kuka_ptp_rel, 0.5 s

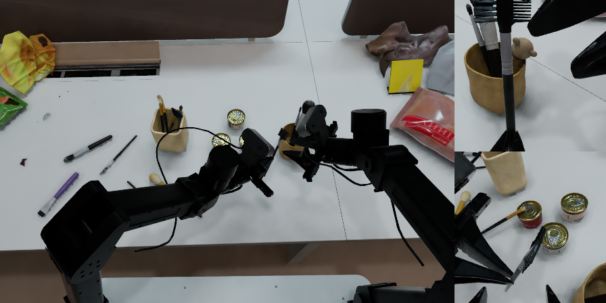R joints 5 82 56 -22 -45 -29, 345 -145 167, 37 77 -51, 84 -52 -17, 38. L joints -47 110 58 30 8 -3, 340 -100 109, 50 -77 -39, -80 -58 13, 5. Camera -10 7 849, 45 0 -89, -1 -100 0

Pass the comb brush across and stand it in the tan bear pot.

R: PTP_REL {A1 2.14, A2 1.70, A3 -0.38, A4 3.85, A5 1.45, A6 2.17}
R: GRIP(29.5)
L: PTP_REL {A1 1.17, A2 5.25, A3 -1.61, A4 15.32, A5 4.76, A6 2.10}
L: GRIP(0.0)
